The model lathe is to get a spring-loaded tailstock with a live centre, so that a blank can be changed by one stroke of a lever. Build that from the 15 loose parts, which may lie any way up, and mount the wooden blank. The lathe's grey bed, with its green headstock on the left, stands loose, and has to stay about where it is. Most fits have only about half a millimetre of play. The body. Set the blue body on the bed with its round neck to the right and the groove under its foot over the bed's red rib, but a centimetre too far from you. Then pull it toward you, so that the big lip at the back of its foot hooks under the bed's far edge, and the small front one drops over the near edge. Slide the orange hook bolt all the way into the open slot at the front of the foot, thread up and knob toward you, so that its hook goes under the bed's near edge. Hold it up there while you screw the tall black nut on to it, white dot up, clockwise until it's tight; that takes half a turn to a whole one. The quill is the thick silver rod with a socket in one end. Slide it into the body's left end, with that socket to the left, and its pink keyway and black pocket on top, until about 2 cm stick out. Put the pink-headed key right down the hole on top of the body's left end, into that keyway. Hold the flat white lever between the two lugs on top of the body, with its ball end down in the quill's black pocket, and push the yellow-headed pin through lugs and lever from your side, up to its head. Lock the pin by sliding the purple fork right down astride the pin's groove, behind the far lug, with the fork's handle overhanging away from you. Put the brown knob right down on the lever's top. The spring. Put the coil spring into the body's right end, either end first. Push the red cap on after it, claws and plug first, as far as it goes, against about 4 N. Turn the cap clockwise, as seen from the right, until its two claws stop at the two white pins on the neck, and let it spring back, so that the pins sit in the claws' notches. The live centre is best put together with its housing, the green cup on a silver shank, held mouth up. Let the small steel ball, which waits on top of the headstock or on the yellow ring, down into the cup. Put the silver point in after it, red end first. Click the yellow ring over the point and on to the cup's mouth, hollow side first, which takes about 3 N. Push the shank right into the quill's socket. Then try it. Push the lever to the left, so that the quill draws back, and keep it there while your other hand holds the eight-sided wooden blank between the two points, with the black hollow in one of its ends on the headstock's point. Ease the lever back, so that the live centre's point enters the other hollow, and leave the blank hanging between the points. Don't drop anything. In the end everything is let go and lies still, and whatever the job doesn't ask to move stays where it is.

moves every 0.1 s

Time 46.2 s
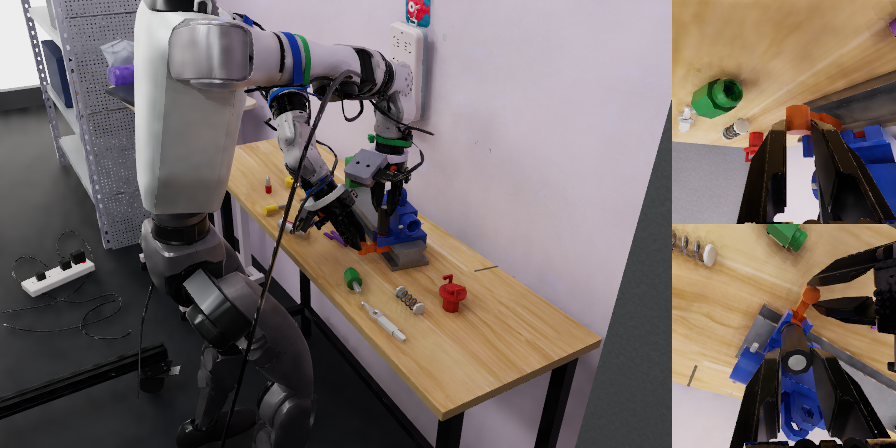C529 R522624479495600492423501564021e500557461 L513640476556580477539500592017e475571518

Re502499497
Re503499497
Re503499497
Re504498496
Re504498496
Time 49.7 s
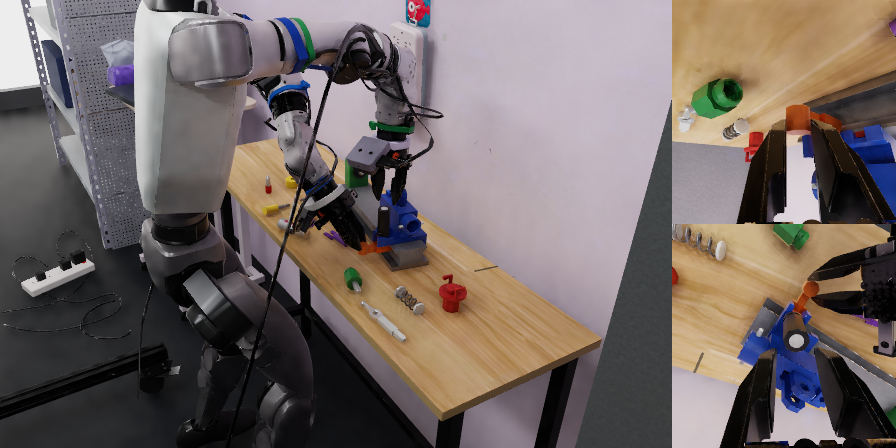C529 R522619479496600492421501561028e502549460 L513640476556580477539500592017e475571518

R497494502501487501507
R500491501500481500507
R500493500500477500507
R500497498500476499500
R501504498500484500500e504498495
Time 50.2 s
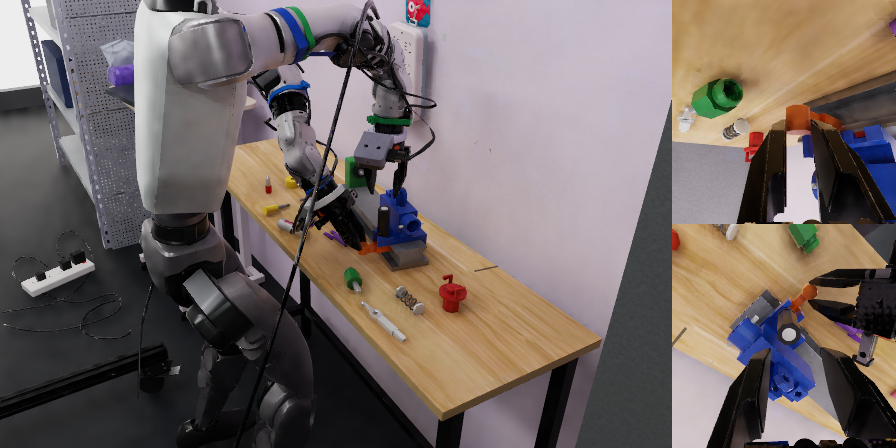C529 R522616480497600492407500537037e503544460 L513640476556580476539500592017e475571518

R501509498500491500500
R501508500
R501503501
hold
hold
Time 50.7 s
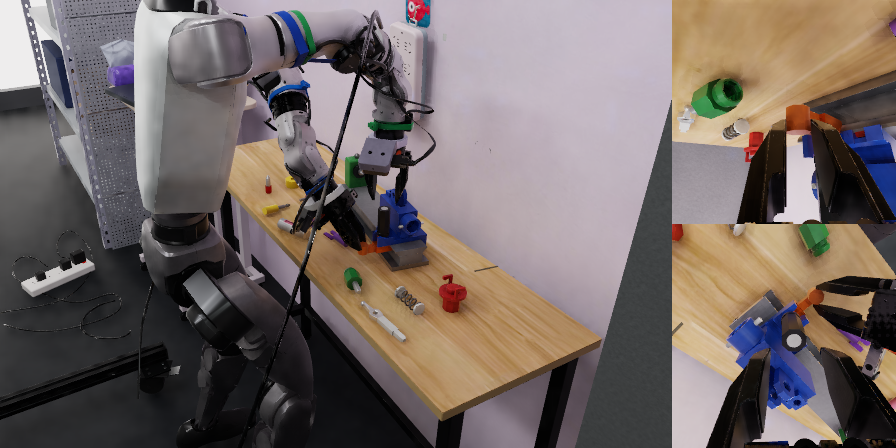C529 R522618479498600492405501532037e503546459 L513640476556580476539500592017e475571518

hold
hold
hold
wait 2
R500504499
R500509498501500500500
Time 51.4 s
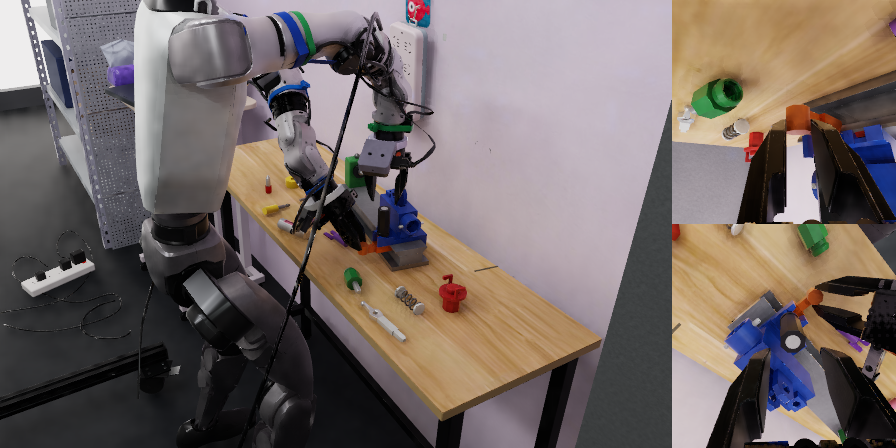C529 R522619479497600493405500532037e503547459 L513640476556580476539500592017e475571518

R500512498
R501512499
R501509499
R502506499
R502504499500500500492
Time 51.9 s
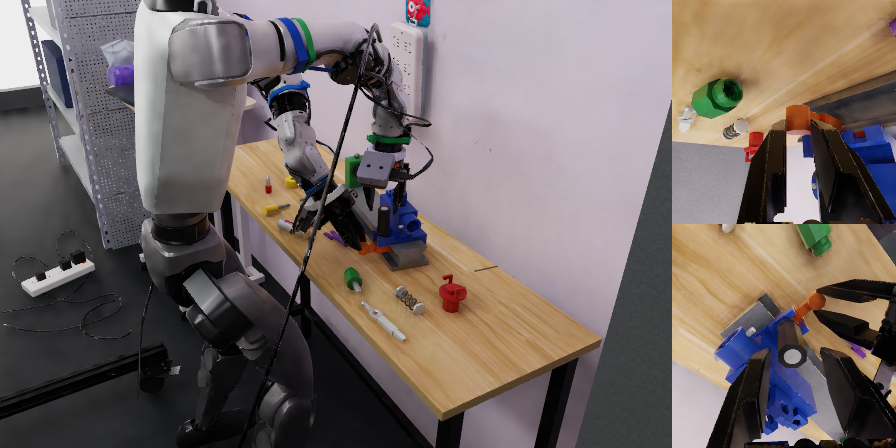C529 R521624479497600494405499532035e503550458 L513640476556580476539500592017e475571518

R502504499500500500492
R502502499500500500491
R502501499500500499495
hold
hold
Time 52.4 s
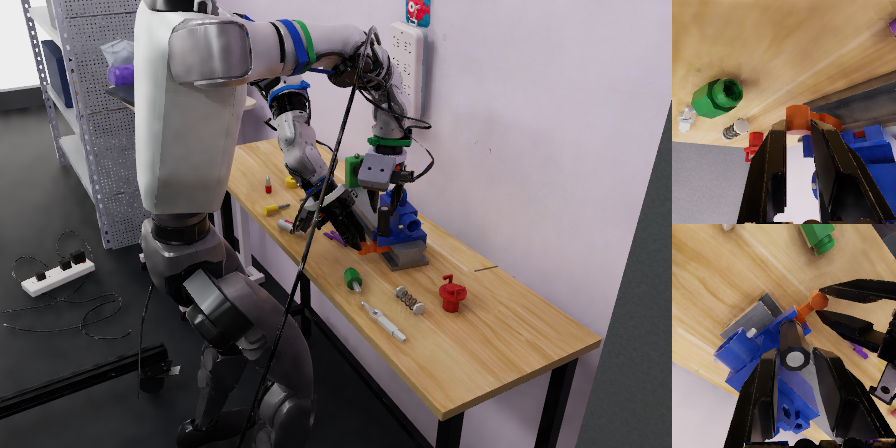C529 R522625479497600494405499531025e503551459 L513640476556580476539500592017e475571518

hold
hold
R499500499500500500475
R500500499500500500475
R499500500500500500481
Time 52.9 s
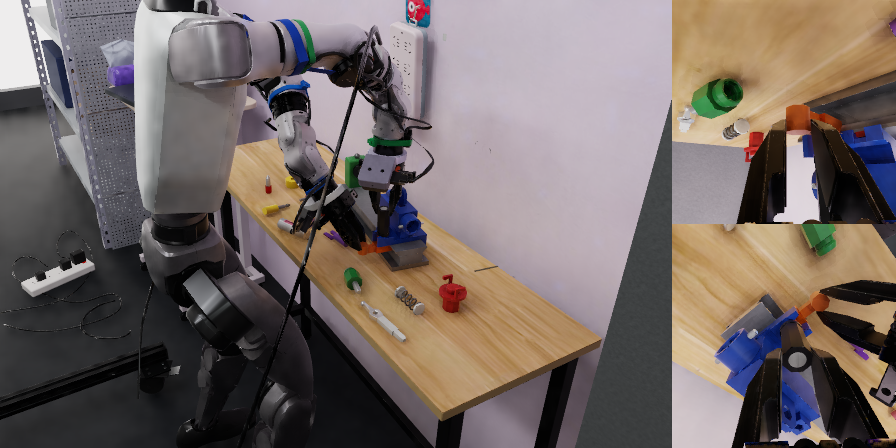C529 R522625479498600494405500531020e503550458 L513640476556580476539500592017e475571518

R500499500499500500481
R500500500499500500481
hold
hold
hold
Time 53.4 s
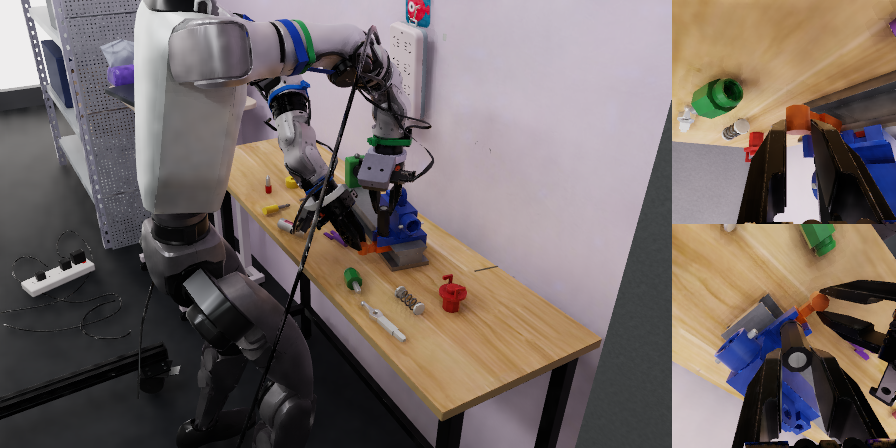C529 R522625479498600493405500532020e503551459 L513640476556580476539500592017e475571518

hold
R500500500500513500490
R500501500500526500490
R499500500501541501490
R499501500501548501490
R498501500502553501490
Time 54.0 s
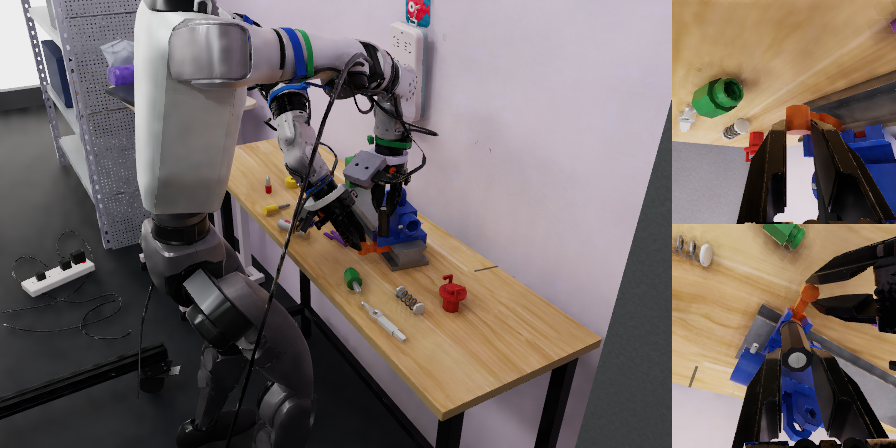C529 R522625479495600495430500571020e501556458 L513639476556580476539500592017e475571518

R498501500502555501490e518509463
R497501501502556501490e523504452
R501498502502554498490e533491438
R499500502504545500490e549471428
R498501501502540501490e553459431
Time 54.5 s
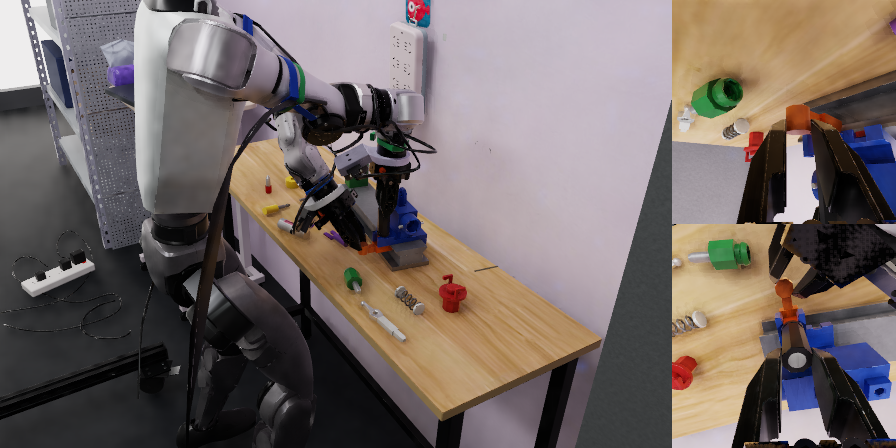C529 R522625479493600499489500599020e494572457 L513639476556579476539500592017e475571518

R497501501502535502490e557447435
R496501500502529501490e559438440
R496502499502524500490e561435442
R496502499503524498490e561435441
R496502499503524497490e562435439
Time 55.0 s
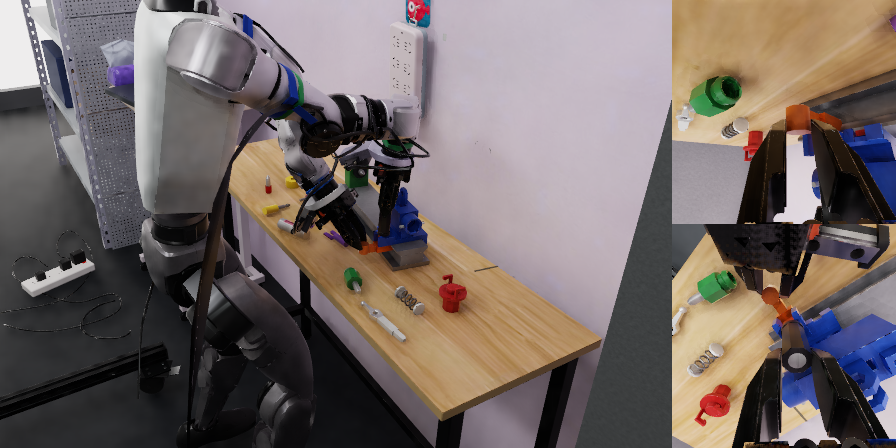C529 R522625479489599499526504597020e493575454 L514639476556579477539500592017e475571518

R495502498503524496490e562436437
R495502498504525495490e563437435
R494502498505525494490e564438434
R494502498506526493490e564439432 L498501500
R494502498506526492490e565440431
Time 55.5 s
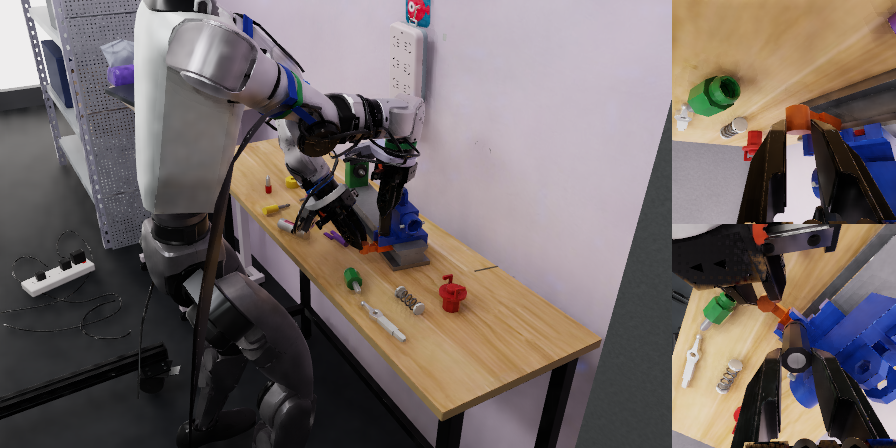C529 R522625480486599497549509586020e492575456 L514639477556579477539499592017e475571518

R494502498507526491490e565442430 L498501500
R494502497507525490490e566443429 L498501499
R500500500500500500490 L498501499
R500500500500500500490 L498500499
R499499500 L498500499
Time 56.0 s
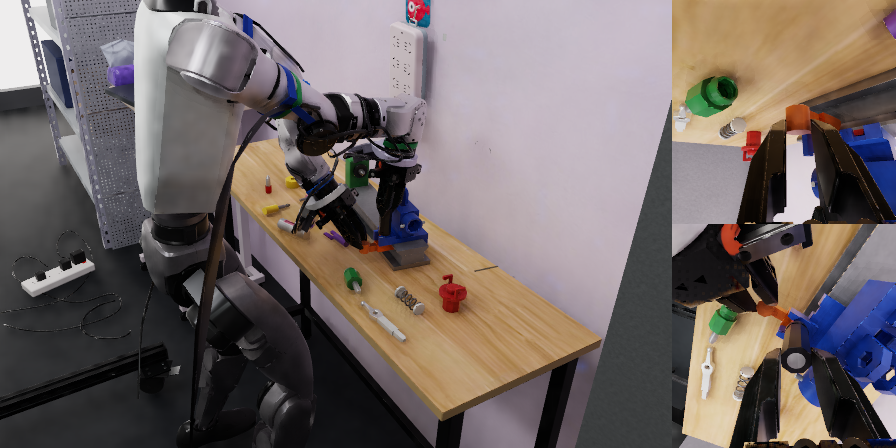C529 R522625480485599497564512576021e491575456 L514639477557579477539499592017e475571518

L498501499
L498501499
L499501499
R500500501500501500514 L499501499500500501514
R500500501500501500508 L499501499500500501511
